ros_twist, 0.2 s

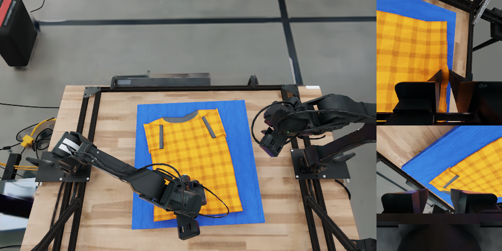R 47 -238 282, 37 37 -85, -81 59 -9, 36. L -188 -6 153, -11 -50 -86, -96 -15 22, 12. Camera -305 13 1019, 44 0 -90, -1 -100 -1

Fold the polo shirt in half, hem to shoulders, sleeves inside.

right_twist: {linear: {x: 0.000, y: 0.000, z: 0.000}, angular: {x: 0.00, y: 0.00, z: 0.00}}
right_gripper: {position: 0.036}
left_twist: {linear: {x: 0.122, y: 0.014, z: 0.160}, angular: {x: -0.06, y: 0.67, z: 0.07}}
left_gripper: {position: 0.000}
